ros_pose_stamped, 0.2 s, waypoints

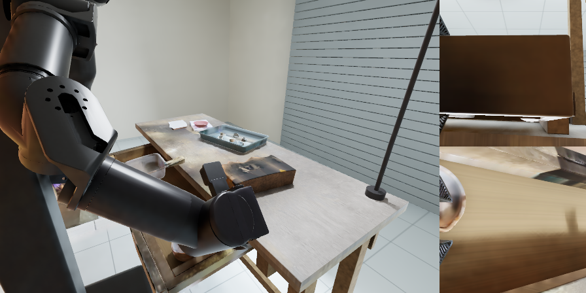R 226 -373 -63, -14 68 -72, 99 9 -11, 39. L 54 206 -107, 97 9 -20, 20 3 98, 73. Camera 60 -835 390, 42 82 -38, 89 -46 0
right_pose: {position: {x: 0.2260, y: -0.3729, z: -0.0626}, orientation: {x: -0.638, y: -0.672, z: -0.214, w: 0.309}}
right_gripper: {position: 0.0385}
left_pose: {position: {x: 0.0543, y: 0.2060, z: -0.1066}, orientation: {x: 0.521, y: 0.575, z: 0.465, w: 0.426}}
left_gripper: {position: 0.0729}

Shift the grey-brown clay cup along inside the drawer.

right_pose: {position: {x: 0.2250, y: -0.3676, z: -0.0718}, orientation: {x: -0.638, y: -0.672, z: -0.213, w: 0.309}}
right_gripper: {position: 0.0383}
left_pose: {position: {x: 0.0500, y: 0.2055, z: -0.1085}, orientation: {x: 0.523, y: 0.577, z: 0.463, w: 0.424}}
left_gripper: {position: 0.0322}
